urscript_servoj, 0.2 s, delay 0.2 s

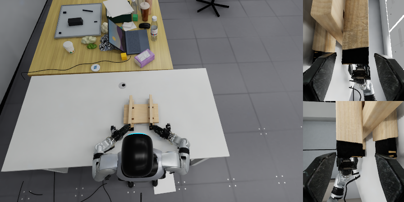R joints 7 -21 -8 10 80 66 29, 240 -77 52, 56 82 -13, -4 -12 -99, 50. L joints 10 24 4 7 -89 53 -24, 247 90 58, 67 -74 -9, 1 -11 99, 50. Camera -103 -40 1097, 46 -2 -89, -4 -100 1
servoj([0.1135, -0.3736, -0.1432, 0.1822, 1.3955, 1.1440, 0.5076]) # right
rq_move(99) # right
servoj([0.1801, 0.4262, 0.0668, 0.1147, -1.5521, 0.9261, -0.4137]) # left
rq_move(100) # left

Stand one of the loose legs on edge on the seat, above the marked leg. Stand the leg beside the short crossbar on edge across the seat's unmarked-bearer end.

servoj([0.2863, -0.5175, -0.2783, 0.0312, 1.5483, 1.2585, 0.5408]) # right
rq_move(93) # right
servoj([0.3769, 0.5751, 0.2034, -0.0372, -1.6991, 1.0263, -0.4485]) # left
rq_move(92) # left
